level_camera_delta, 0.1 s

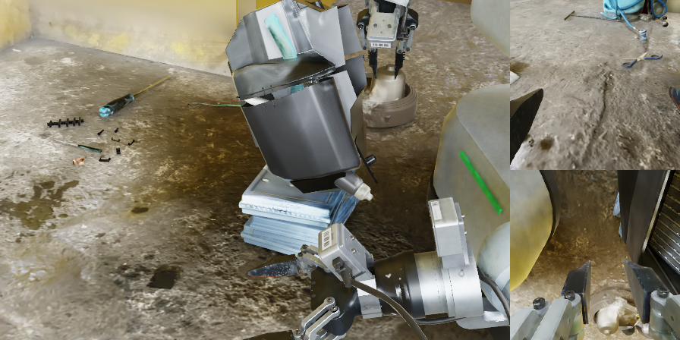R 223 407 984, 14 95 27, -97 7 23, 30. L -6 484 509, -96 27 9, 8 -4 100, 101. Camera 708, 1 52 85, 100 -2 0

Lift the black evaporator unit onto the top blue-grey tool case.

R513480498504499490501 L500500500500500500500
